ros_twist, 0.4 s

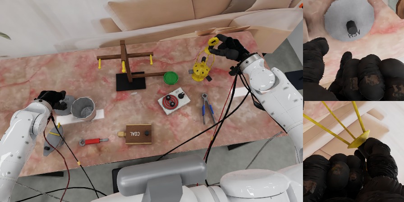R 552 -369 312, 38 91 -16, -93 38 -4, 15, tips 16 -130 196, 11 -161 194, 8 -122 130, 21 -121 123, 31 -118 111. L 503 350 95, 5 -29 -96, 98 22 -1, 38, tips -13 117 191, -12 170 193, -1 122 125, 9 123 120, 18 125 100. Camera 78 -32 914, 40 -7 -91, -17 -99 0

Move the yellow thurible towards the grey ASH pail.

right_twist: {linear: {x: -0.072, y: 0.125, z: 0.027}, angular: {x: 0.00, y: 0.00, z: 0.09}}
right_gripper: {position: 0.000}
right_thumb: {thumb_x: 0.000, thumb_y: 0.000, thumb_z: 0.000}
right_index: {index_x: 0.000, index_y: 0.000, index_z: 0.000}
right_middle: {middle_x: 0.000, middle_y: 0.000, middle_z: 0.000}
right_ring: {ring_x: 0.000, ring_y: 0.000, ring_z: 0.000}
right_little: {little_x: 0.000, little_y: 0.000, little_z: 0.000}
left_twist: {linear: {x: -0.106, y: -0.075, z: 0.063}, angular: {x: -0.12, y: -0.03, z: -0.13}}
left_gripper: {position: 0.040}
left_thumb: {thumb_x: 0.000, thumb_y: 0.000, thumb_z: 0.000}
left_index: {index_x: 0.000, index_y: 0.000, index_z: 0.000}
left_middle: {middle_x: 0.000, middle_y: 0.000, middle_z: 0.000}
left_ring: {ring_x: 0.000, ring_y: 0.000, ring_z: 0.000}
left_little: {little_x: 0.000, little_y: 0.000, little_z: 0.000}
